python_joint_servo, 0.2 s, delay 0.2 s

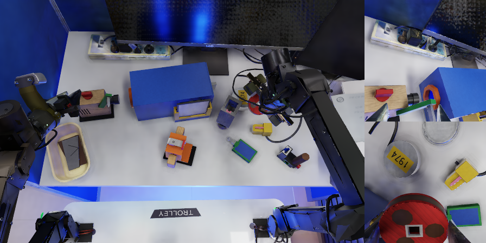R joints 13 86 84 -68 7 64, 326 -249 184, 31 -4 -95, -75 -62 -22, 61. L joints 4 53 44 -16 23 -19, 331 263 234, 85 -32 -42, -11 -88 45, 44. Camera 7 -2 856, 37 -3 -93, -2 -100 3
right.servo_j([0.230, 1.496, 1.460, -1.192, 0.117, 1.120])
right.gripper.move(0.061)
left.servo_j([0.076, 0.923, 0.772, -0.281, 0.399, -0.329])
left.gripper.move(0.044)

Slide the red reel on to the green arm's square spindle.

right.servo_j([0.471, 1.349, 1.349, -1.107, 0.275, 1.283])
right.gripper.move(0.021)
left.servo_j([0.076, 0.924, 0.772, -0.277, 0.400, -0.329])
left.gripper.move(0.045)
